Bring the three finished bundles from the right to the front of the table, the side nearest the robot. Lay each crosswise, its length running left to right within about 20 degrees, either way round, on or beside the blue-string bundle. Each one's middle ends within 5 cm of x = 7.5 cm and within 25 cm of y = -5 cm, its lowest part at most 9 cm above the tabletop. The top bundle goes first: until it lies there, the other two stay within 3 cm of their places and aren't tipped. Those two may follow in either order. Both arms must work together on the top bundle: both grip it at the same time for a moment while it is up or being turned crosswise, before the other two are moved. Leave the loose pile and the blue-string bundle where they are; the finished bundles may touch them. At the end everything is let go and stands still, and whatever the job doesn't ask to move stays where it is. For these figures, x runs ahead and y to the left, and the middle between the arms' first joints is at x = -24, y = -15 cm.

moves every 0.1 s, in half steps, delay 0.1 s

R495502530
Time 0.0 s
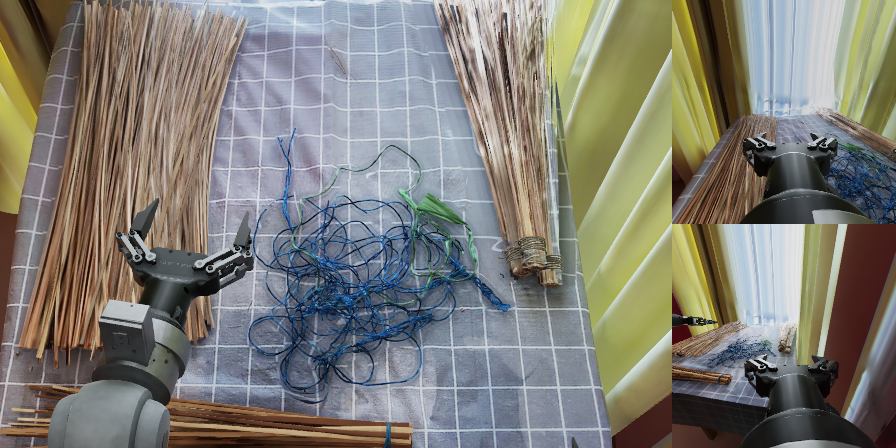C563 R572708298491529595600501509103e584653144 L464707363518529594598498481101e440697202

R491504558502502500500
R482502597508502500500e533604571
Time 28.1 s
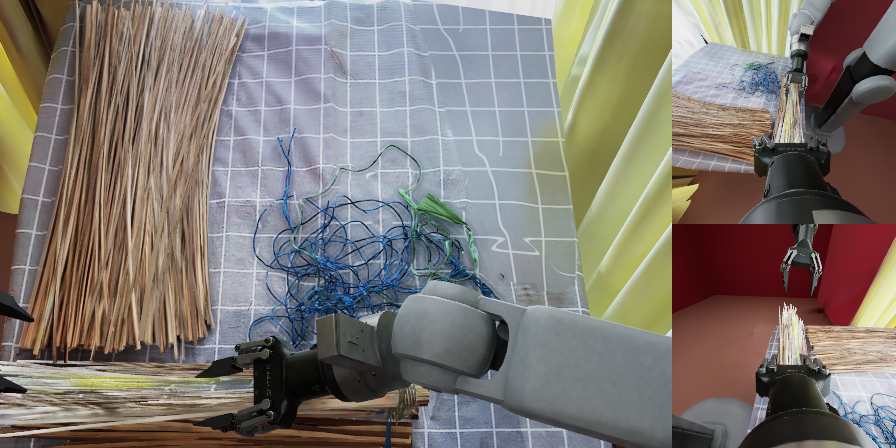C563 R463726309416554497496500600049e608667281 L425701315558581493509485401075e371616234

R500510498
R498504498500500500514
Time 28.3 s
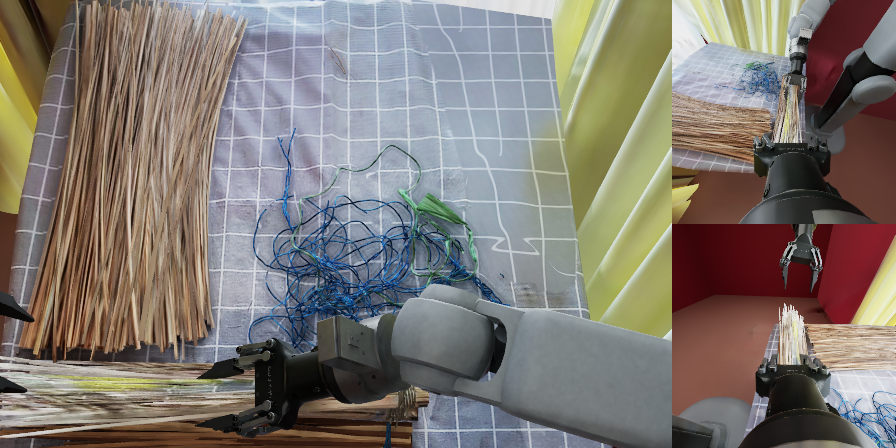C563 R463727309416554497496500600049e608667281 L425701315558581493509485401075e371616234

R498502500500500500513
R498502500500500500510
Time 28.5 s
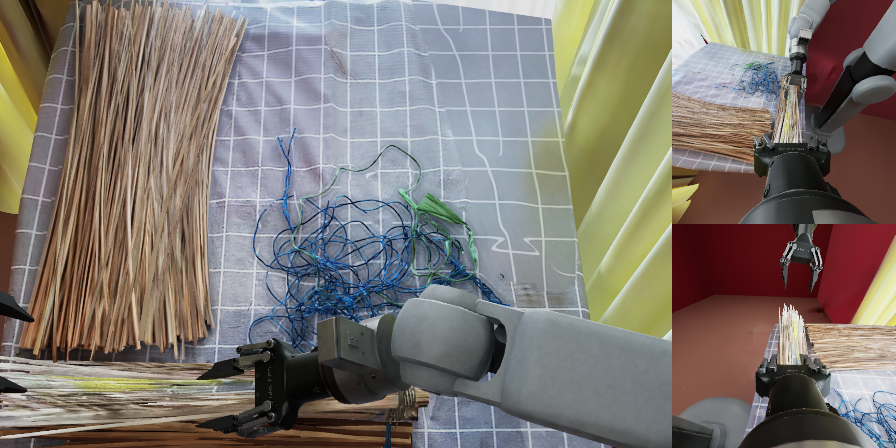C563 R463727309416554497496500600057e608667281 L425701315558581493509485401075e371616234

hold
hold
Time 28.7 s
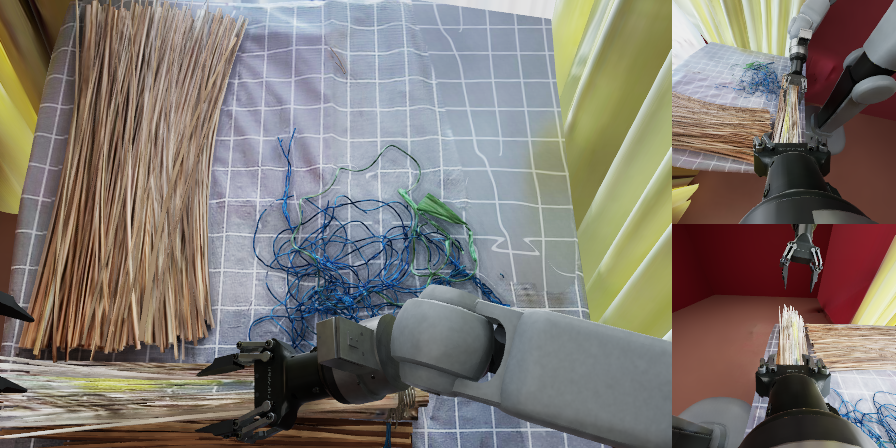C563 R463727309416554497496500600059e608667281 L425701315558581493509485401075e371616234

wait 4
R500478500
R500454500
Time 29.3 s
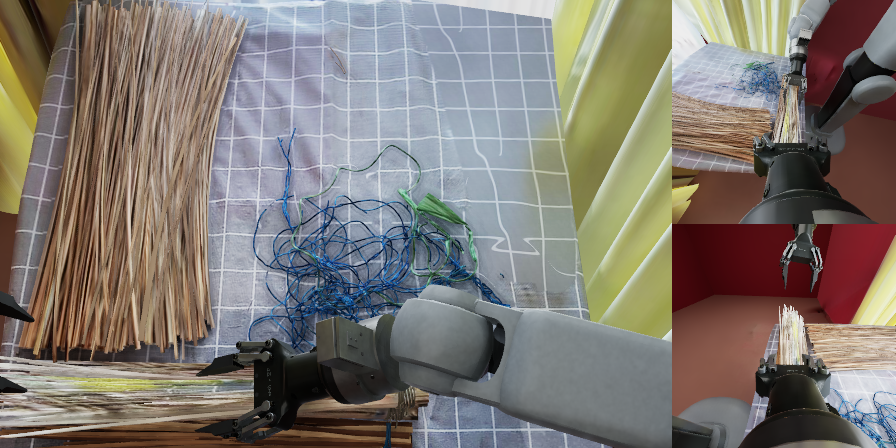C563 R463725308416555497496501600059e608666281 L425701315558581493509485401075e371616234

R499422518502500502512
R497408532502500502512
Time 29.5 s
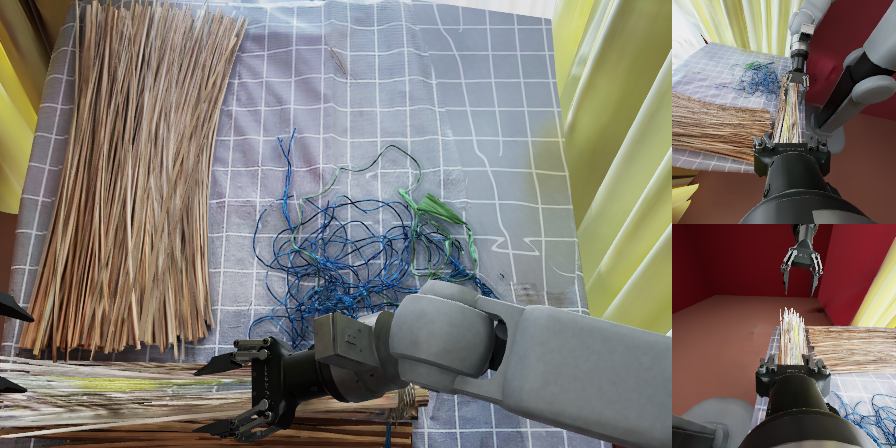C563 R462718310416554497496500600066e608664283 L425701315558581493509485401075e371616234

R498414536502500500518e501454532
R495428532502500500512e499454532
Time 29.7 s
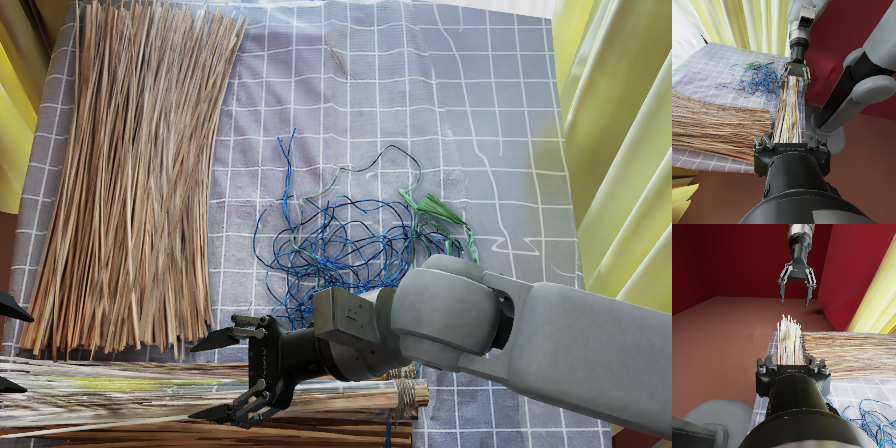C563 R462709313416554497497500600076e609659286 L425701315558581493509485401075e371616234

R497460518502500500507
R498486506
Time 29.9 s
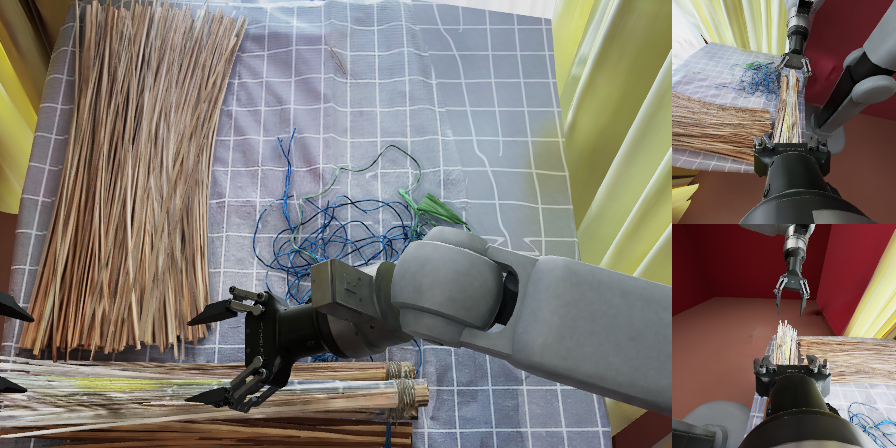C563 R462706315416554497496500600080e609658287 L425701315558581493509485401075e371616234

hold
hold
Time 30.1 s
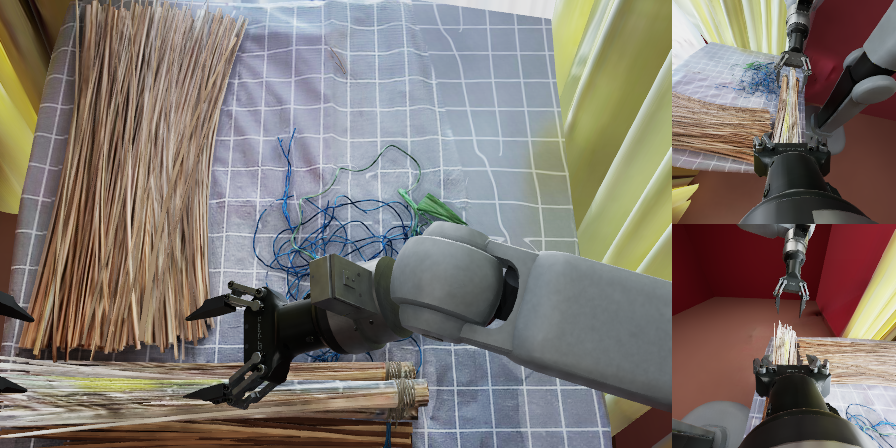C563 R462706315416554497496500600080e609657287 L425701315558581493509485401075e371616234

hold
hold
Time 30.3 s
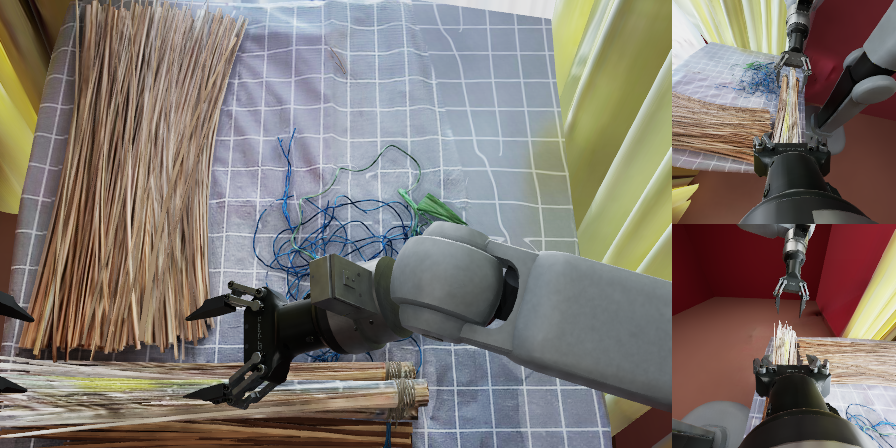C563 R462706315416554497496500600080e609657287 L425701315558581493509485401075e371616234

hold
hold
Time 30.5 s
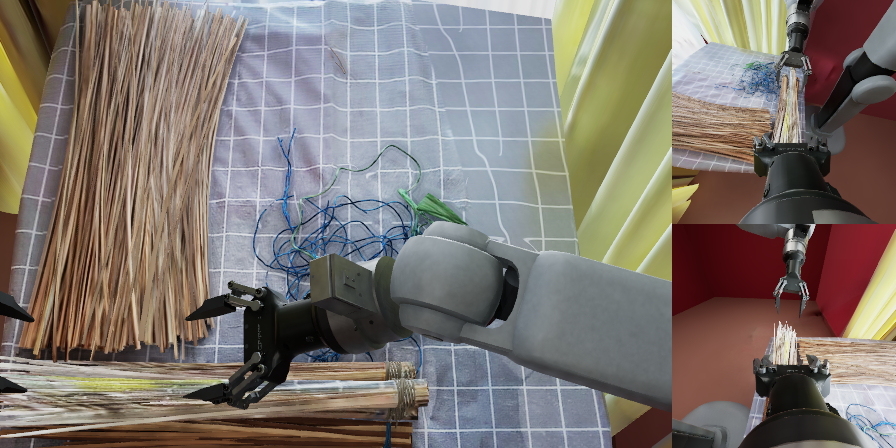C563 R462706315416554497497500600080e609657287 L425701315558581493509485401075e371616234

hold
hold
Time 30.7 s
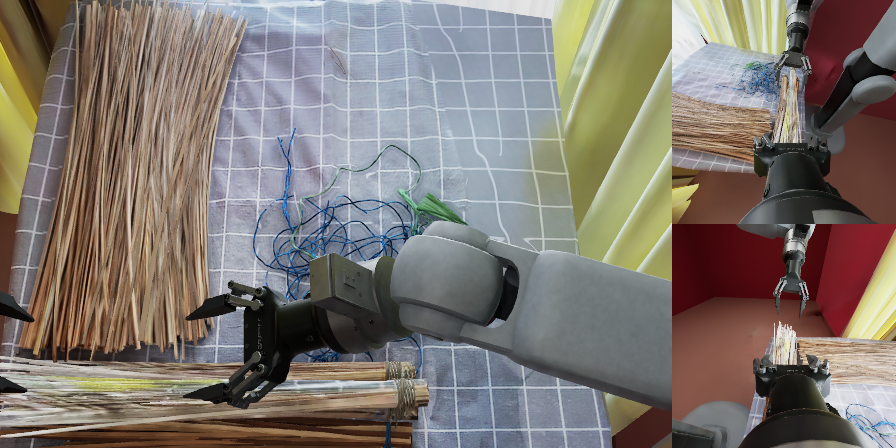C563 R462706315416554497497500600080e609657287 L425701315558581493509485401075e371616234

hold
hold
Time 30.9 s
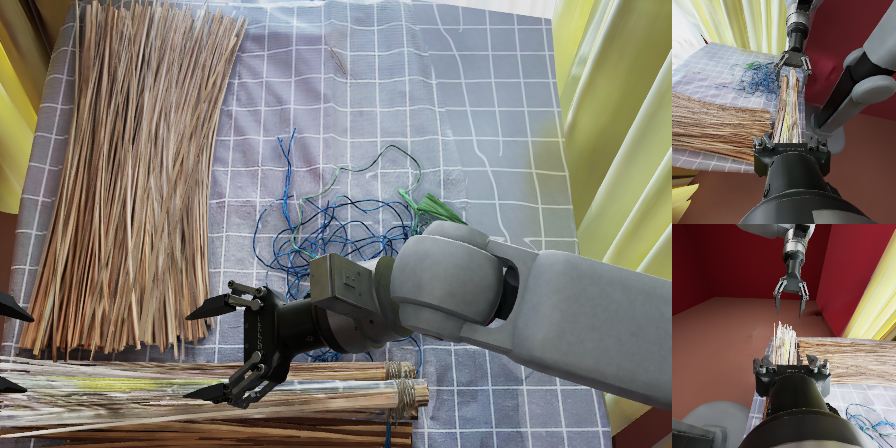C563 R462706315416554497497500600080e609657287 L425701315558581493509485401075e371616234

hold
hold
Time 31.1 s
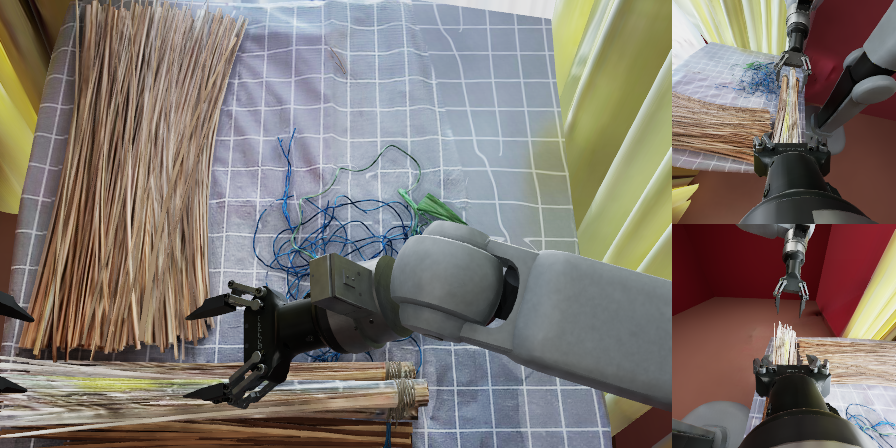C563 R462706315416554497497500600080e609657287 L425701315558581493509485401075e371616234

done
